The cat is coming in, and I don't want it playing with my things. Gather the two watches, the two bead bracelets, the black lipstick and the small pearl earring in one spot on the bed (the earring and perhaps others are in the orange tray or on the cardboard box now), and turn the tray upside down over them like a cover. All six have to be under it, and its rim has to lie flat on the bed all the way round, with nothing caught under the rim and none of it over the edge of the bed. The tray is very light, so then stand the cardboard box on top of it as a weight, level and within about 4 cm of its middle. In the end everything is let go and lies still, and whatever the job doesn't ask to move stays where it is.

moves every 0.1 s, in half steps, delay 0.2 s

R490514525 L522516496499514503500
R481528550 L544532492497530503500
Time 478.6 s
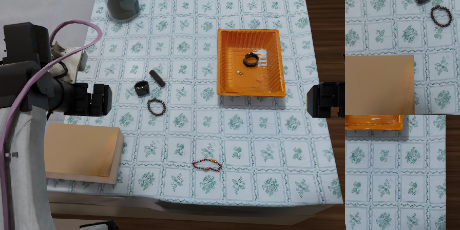C563 R574633324500587550600501498095 L440636331503590544600500492095

R480530555 L546532491497532503500
R481532567502502499496 L550528491501536504495
R483530573506504500500 L556526495506540504495
R484522564508504499500 L552522495505536502500
R482528569506504500500 L556524495504538500495
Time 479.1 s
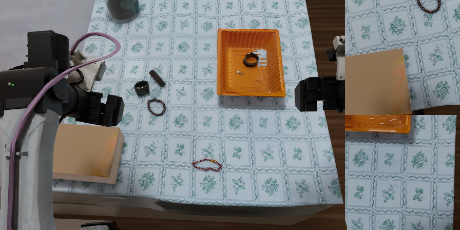C563 R570639331498588547600501501092 L447643329508592539597502476092

R480528574506504500500 L559526497504540500495
R483524567506504500500 L552524495504536500500
R480528570506504500495 L559526492504538500500
R481530572506504500495 L562528493504540500500
R482524565506504498500 L554522494504536499500
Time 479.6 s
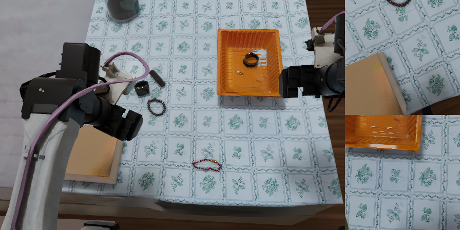C563 R566646342498588548600501502090 L457651327514593534588504453086

R480528570506504498500 L556526495502538499495
R478528575506504500500 L561530496502540499495
R481516567508504499500 L554530494500536500495
R480516574508502499495 L559534492497540499494
R477512580511502500495 L562538495497540499495
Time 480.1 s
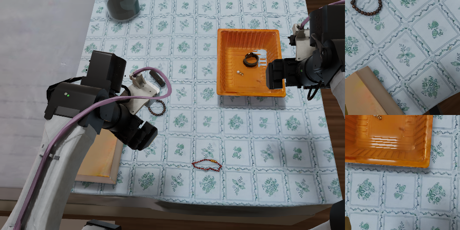C563 R561654353498589546600501502087 L468657325519594529574505433081

R481504572513502499500 L554534494497536499500
R478512575511502500500 L561538491497540499500
R475516578510504498500 L564538493497542499500
R479510573511504500500 L555534494497536499500
R475516574510502498495 L561538491497538499495
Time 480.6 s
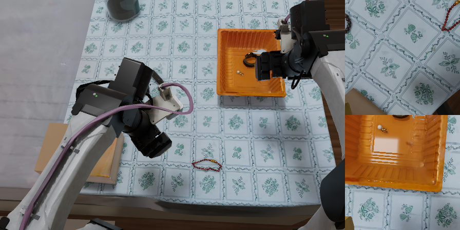C563 R557661365498588547600501503082 L478664323523595522556506418076

R476518576508502499495 L562540489497540499495
R480510570510504498500 L556534489497536499495
R475518574509502501500 L560538488495538498494
R473522575506502500500 L562540489495542498495
R477514569508502499500 L554534490495536498500
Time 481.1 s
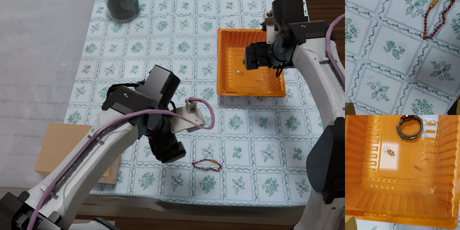C563 R553667377498588548600500504078 L489671322525596515535505406069

R484506547506504500500 L561542485494542500500
R493498522504504500500 L564546484494546500500
R498486516506504500500 L568560482494548500495
R499488513506504500500 L565564485495544498495
R500490511 L550548491497534497500
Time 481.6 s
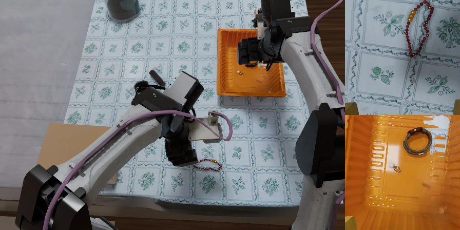C563 R550671385498587549600500504078 L499680319524597505510503401065

R498492511 L536546493496520495500
R498492511 L525546492496512495500
R497492510 L520546490496506495500
R498498507 L518544491496504495500
R499502503 L519536493496504495500
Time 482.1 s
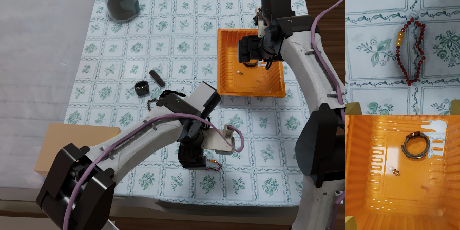C563 R550670386499586550600500503078 L507690319523597501494502400062

R500506500 L517528493496502495500
R500504500 L514526492494502496500
L513524489494502496500
L510526487492500497500
L510526487493500498500
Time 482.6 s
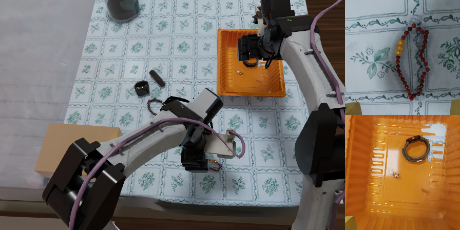C563 R550670386499586551600500502078 L508696319524597502492504400062

L510522487493500498500
L508516488493500498500
L506510487493500498500
L504508488493498498500
L503510486493500498500
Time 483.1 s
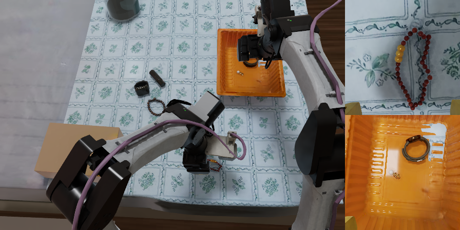C563 R550670386499586551600500502078 L509698319525597502491504400061

L501510487491500499500
L501508487493500498500
L503504490493498498500
L502502493
hold
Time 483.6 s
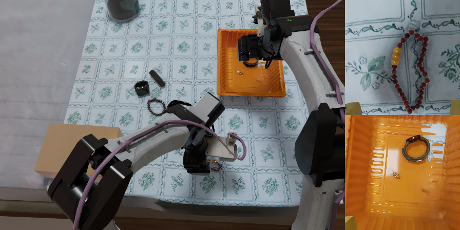C563 R550670386499586551600500502078 L510699318525597500491502400061

hold
hold
hold
R504524516502506499495 L500514500
R507548534502514499495 L504528499
R509566546504520500500 L506538500503502501500
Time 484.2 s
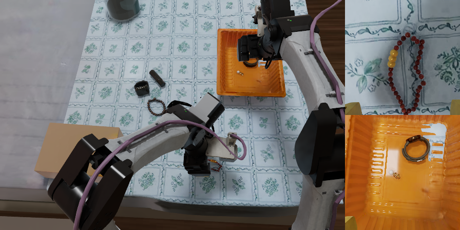C563 R550670386499586551600500502077 L510700317526597499492501400061

R512578553504524500500 L509540501
R514574557509526501500 L512536508506500498500
R513562555511526500500 L511530513507500497500
R512560560513526499495 L510528515507498497500
R513558561513528499495 L510528513507500497500
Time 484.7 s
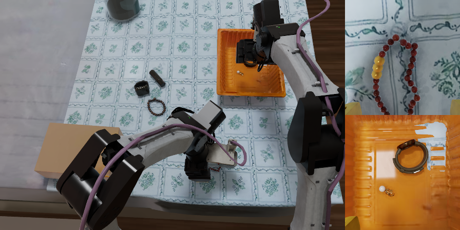C563 R551684394505586550600499492074 L510707315524597496491498400061

R513554561514526499500 L509526512506500498500
R514554553513524499500 L507518512506500498500
R512550542511518500500 L504508511506500498500
R510532532509514501500 L504508509
R510526526506510500500 L503508507
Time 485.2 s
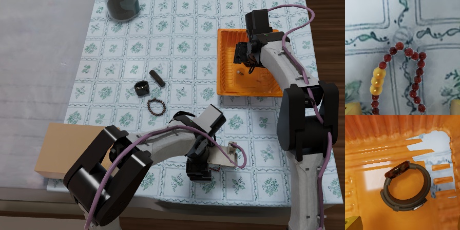C563 R553698403512584552598499478069 L511711316525597497491499400061

R509520522506506500500 L500508506
R510522520506506500500 L500508506
R509520512504504499500 L500508504
R510520509 L499506503
R510518509 L499506503
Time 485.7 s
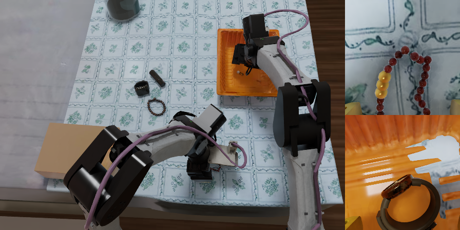C563 R553704407514583554597500475069 L512711317526597498491500400061

R511520511 L499506503
R511522511 L497506503
R513522510 L497506503
R513518510 L499506503
R510510509 L499506503
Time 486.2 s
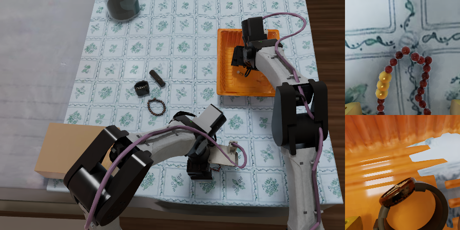C563 R553708408514583554597500475069 L512711317526597498491500400061

R509504507 L499506503
R508500505 L497506503
R508500505 L499506503
R510502505 L499506503
R508502503 L497506503
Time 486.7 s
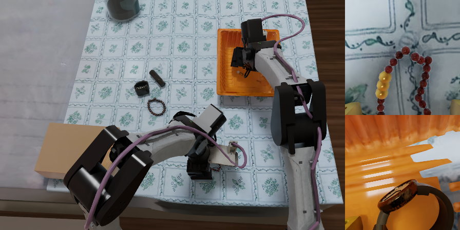C563 R553709408514583554597500475069 L512711317526597498491500400061

R507502502 L497506503
R506504500 L499506503
R506504500 L499506503
R504506499 L497506503
R504504499 L499506503
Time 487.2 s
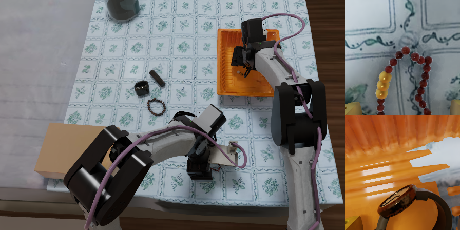C563 R553709409515582555597500475069 L512711317526597498491500400061

L499506503
L497506503
L497506503
L497506503
L499506503
L499506503
R499500498500500500495 L497506503503500501495
R499500498500500500495 L497508503503500501495
R499500498500500500492 L497506503503500501492
R499502498500500500492 L497508503503498501492
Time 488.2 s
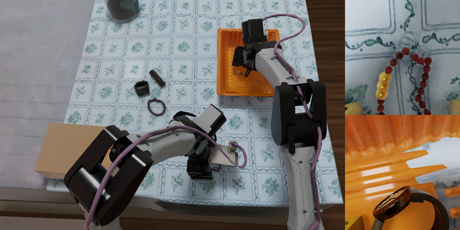C563 R554709409515582555597500474066 L512711317526596498491500400058

R499502498500500500492 L495506504501498504492
R499502498500500500492 L494506502501498504492
R499502498500500500492 L493506503501500504492
R499502498500500500492 L493506503502500506492
R499502498500500500492 L493506503502500506492
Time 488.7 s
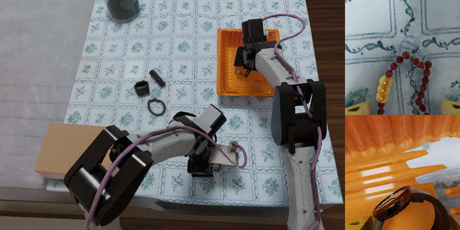C563 R554709409515582555597500474052 L513711317528596498491500400044

R499502498500500500492 L491506504502500506492
R499502498500500500495 L491508504502500506492
R499502496498500501495 L491506504502500506492
R499500496498500501506 L491506504502500506495
R499500496 L492506501502500506495
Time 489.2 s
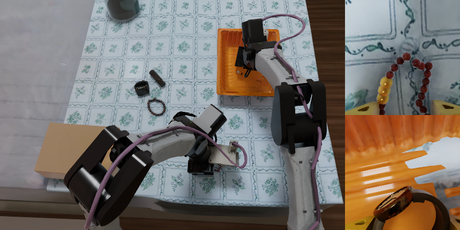C563 R554709409515582555597500474047 L513711317528596498491500400035

R495456482 L482462509502498506506
R492412469 L472418515502496506500
R488386458 L462408534501486504500
R487362460 L460400552504478499500
R482350470509500501500 L458410563505470496500
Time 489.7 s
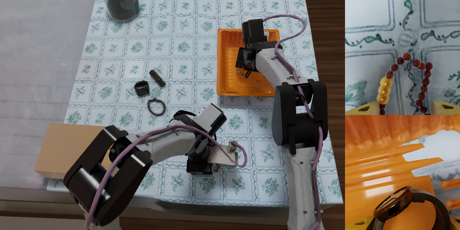C563 R555708406515584552596499473047 L511709317524597497492499400034

R481382479509498501500 L467432543503478497500
R482420481504488500500 L468436545501474497500
R485446484502478499500 L465432554502470495500
R485454484502470499500 L462424568504466494500
R480450486504462499500 L458424574504462494500
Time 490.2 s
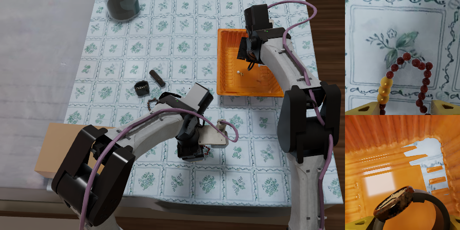C563 R553692402515583553597500474047 L504701327523597501507500400034

R477438492509458501500 L457428570503462497500
R480432499511456502500 L456436564501462497500
R484432502514456503500 L453442566499462498500
R482434505516454502500 L452444564499462498500
R480438504513454501500 L452442564499462498500
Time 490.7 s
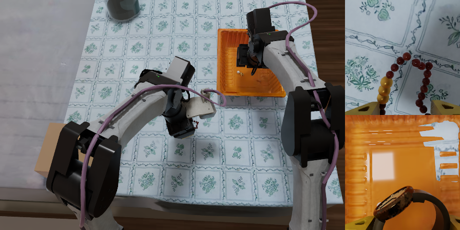C563 R550692397505586551600499493047 L495691342523597510530502405034

R475438503515454501500 L452440564499462498500
R475438501516454502500 L454438563499462496500
R477438500514456503500 L454442559499462496500
R482438505514464503500 L465452537499472496500
R485438506514468503500 L470456529499476498500
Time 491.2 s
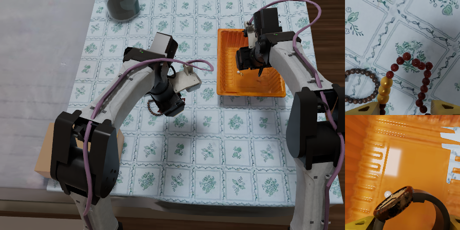C563 R548691395493586550599499516047 L487684356521597515551502414034

R484438504514472503500 L475458523499478498500
R484438502514474503500 L475458529499480498500
R484438502514476503500 L474458527501480497500
R486438501512478504500 L476462522501484497500
R487440501512480504500 L480464514501486497500
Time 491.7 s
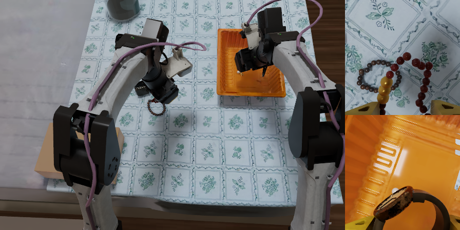C563 R546691395485586549596500529047 L482681363519597517562502422034

R490440502512482504500 L484464513501488497500
R491440504512484504500 L484464515503488497500
R490440502512484504500 L483464517503488497500
R490438502512484504500 L482464515503488497500
R491438504512488504500 L485466512504490499500
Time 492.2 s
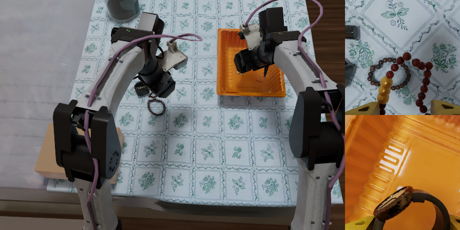C563 R546691394481586548593500536047 L480679366517597517567501426034

R491438505512490504500 L490470506504492499500
R492438507512492504500 L493470503504494499500
R492438507514492503500 L493470503
R493436509515492505500 L494470502
R493440509514494503500 L495470504
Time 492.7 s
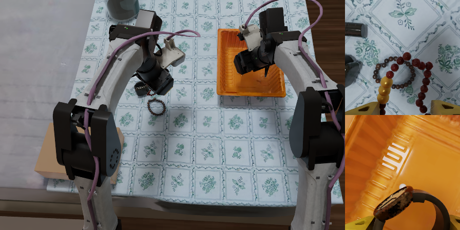C563 R545691394480586547592500539047 L478679367516597518569501428034

R495454508510496503500 L495474504
R498480505505498502500 L494478502
R500504500 L497486499
R500518496 L499488498
R502518495 L502488499
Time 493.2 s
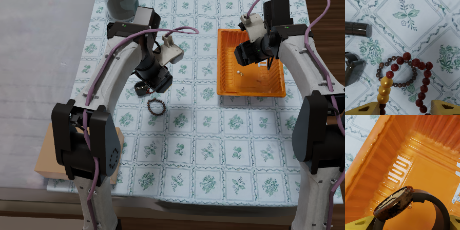C563 R544681395477582553591499542047 L478677368516597519571502429034

R501518497 L503488501
R500518496 L503488501
R501516497 L503488501
R501516497 L503490501
R500510500 L503494501
R502510499
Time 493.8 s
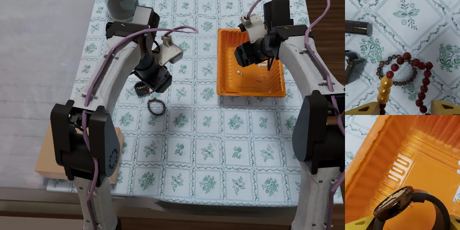C563 R544682395476582552591500542047 L477676368516597519571502430034

R502510499
R500508500
R501504502
R501504502
R501504502
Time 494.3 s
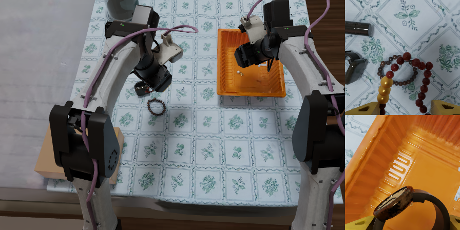C563 R544682395476582552591500542047 L477675368517597520571502430034

R501504502 L516528502499504498500
R501504502 L530556506
R501504502 L541582506497506499500
L533576502
R501504502 L539582506
L539596511496504501500
L544616509494504502500
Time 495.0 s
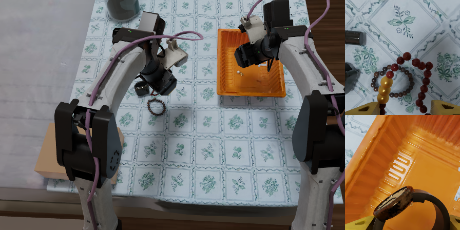C563 R544682395476582552591500542047 L481680368518596521570502428034

L534602504494504502500
L526596505
L518586508
L518586508
L514590503494500502500
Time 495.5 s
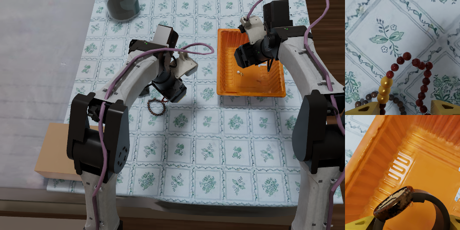C563 R544683395476582552591500542047 L487692370519596521568502426034

L514584499493502503500
L511574496493502503500
L509560495494502502500
L507558491493502503500
L506558489493502503500
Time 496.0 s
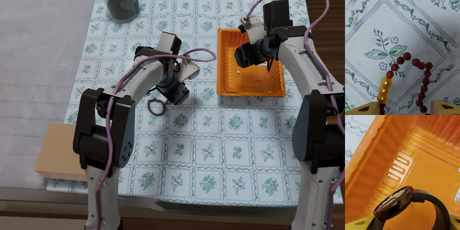C563 R544683395476582552591500542047 L489700372520596522568502426034

L506564487491502504500
L505566485491502504500
L505566485491502504500
L505562485491502504500
L502554484491500504500
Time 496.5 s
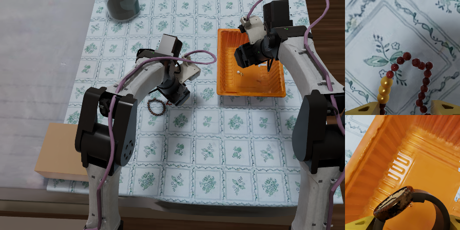C563 R544683395477582552591500542047 L490703373520595522568503426034

L502550484491500504500
L502548482491500504500
L502546482491502505500
L502548482491502505500
L500542483491502505500
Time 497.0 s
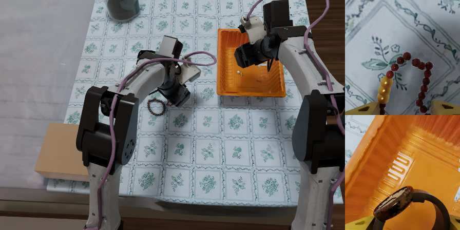C563 R544683395477582552591500542047 L490705373520595522568503426034

L498526490495500504500
L497508499
L497496503
L497496503
L498496501
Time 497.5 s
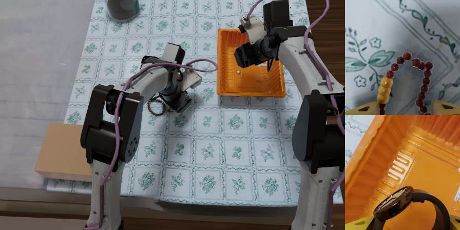C563 R544683395477582552591500542047 L491711371519597518567501426034

L498496501
hold
hold
hold
hold
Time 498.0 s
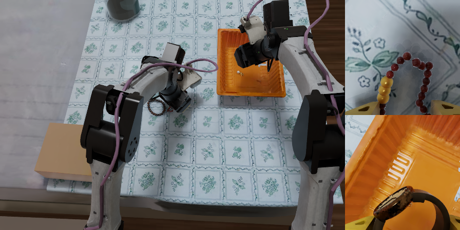C563 R544683395477582552591500542047 L490711371518597519567502426034

hold
hold
L500496500499500498514
L500496500500500500511
L500496500500500500506
L500496500
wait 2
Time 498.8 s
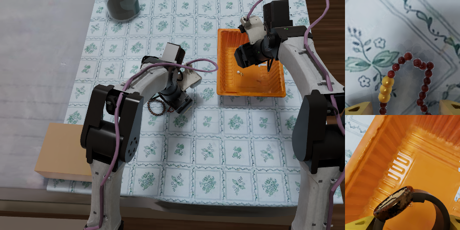C563 R544683395477582552591500542047 L490711371518597519567502426045

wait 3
L501496502
L497466499
L494438496
L492408495
L494414500
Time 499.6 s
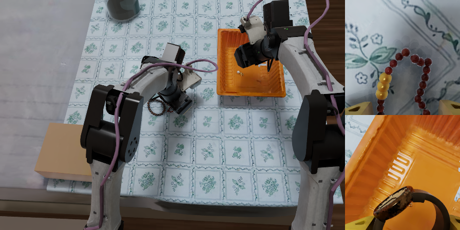C563 R544683395477582552591500542047 L490710370517597517567501426045

L474422493501490497500
L453438484495478498500
L455462483491478499500
R471500492500490500500 L447470486492474497500
R442504484500480500500 L448478488492472497500
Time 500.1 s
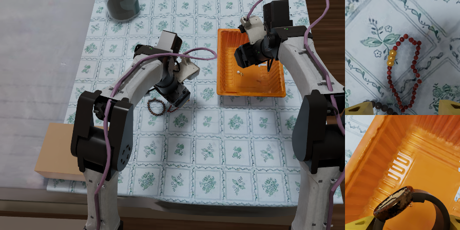C563 R544683395477582552591500542047 L487696369518597519570501429045

R416504477500472500500 L443478486492468497500
R417500479502472499500 L451484485492474497500
R406492479504470500500 L450488481492472497500
R408492478505468502500 L450490481490472497500
R405490477505466502500 L443488479490468497500
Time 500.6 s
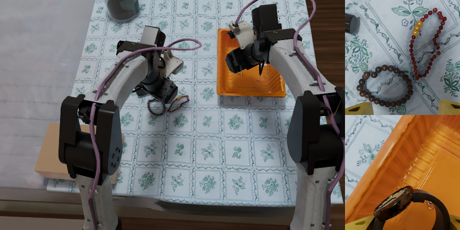C563 R536685392473584548587500549047 L478691367516597519581498442045

R419486480505470502500 L451488485493474498500
R415488479505470502500 L450488483492472497500
R411490476503468503500 L449488479490472497500
R403492476503466503500 L442488477490468497500
R415492479503470503500 L452490480490474497500
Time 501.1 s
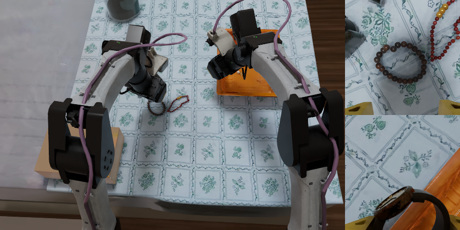C563 R521686388466583543578500562047 L469689365514597518590495456045

R412492478503470503500 L453492478492472497500
R411490476503468503500 L452492476490472497500
R404490475503466503500 L445490474490468497500
R416488477501470502500 L452490480493474498500
R419510480501472502500 L451492478492472497500
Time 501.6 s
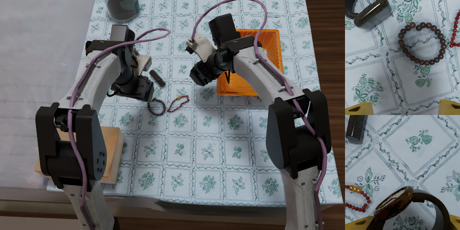C563 R506687384459583538567499574047 L460686363512598516596492473045

R425528484501476502500 L447494473490470497500
R424546487501476502500 L439494470489466498500
R433558498501482504500 L436494469489464498504
R441562508504486505500 L441494469490466497500
R450560520507490506500 L443496469490466497500
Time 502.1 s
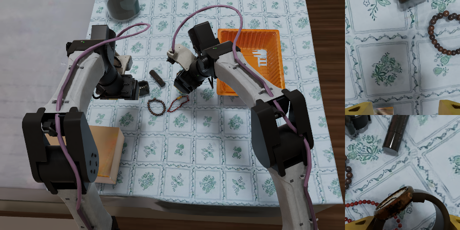C563 R494695381456584531557500582047 L450684360511598514599490492046

R460540520509492507500 L455498472490474497500
R464530518509494507500 L445500468490466497500
R463522514509494507500 L434500461488460496500
R466510511507494506500 L444498466490466497500
R472506505504494505500 L438498462489464498508
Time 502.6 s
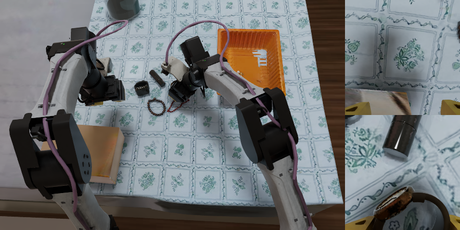C563 R489708382455584529555500584047 L440683356509599512599489512048

R477496500503494503500 L437500458488460496508
R478494500503494503500 L448502465490468497500
R478494500501494504500 L437502460488462496500
R478494500501494504500 L436504456488460496500
R480494499501496504500 L449502464489468498500
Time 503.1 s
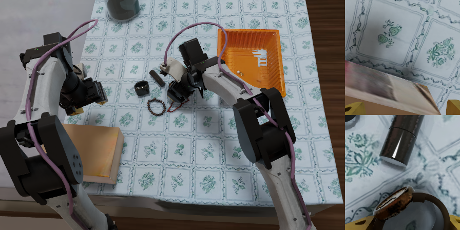C563 R488710383454583530554499584047 L427682351509599510593488536056

R485494495 L440502461489464498507
R492494497 L435502459488460496507
R498496501 L448500466490468497500
R503496503 L437500464489462498500
R503496503 L435500465488460496500
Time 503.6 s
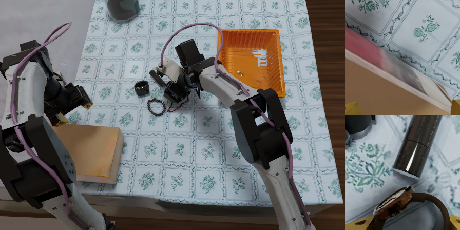C563 R485710383452583530552500585047 L416682345509599507582489557062

R503496503 L447500473490468497500
R503498503 L436508467488464496508
R503498501 L434514463483460494508
L447516469485468495500
L437514464483464496500
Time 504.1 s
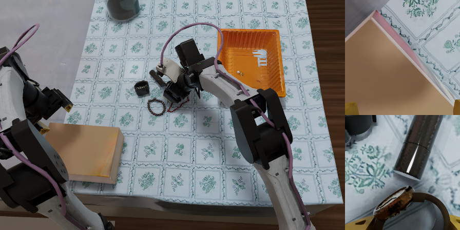C563 R484710383452582530552500585047 L405680340508599507567490574068

L435514459483460494500
L447514469484468493500
L440518461483462494508
L440518457482460492508
L437526458481454490507
